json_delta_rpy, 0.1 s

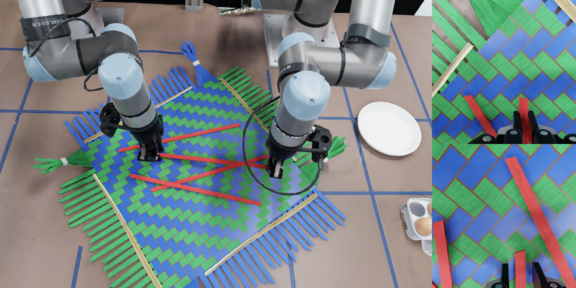R 451 -88 18, 2 14 -99, -98 19 1, 27. L 504 205 52, -1 0 -100, 98 -19 -1, 9. Camera 870 14 802, -50 6 -87, 1 100 6

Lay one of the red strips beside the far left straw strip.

{"left": {"grip": 0.00}}
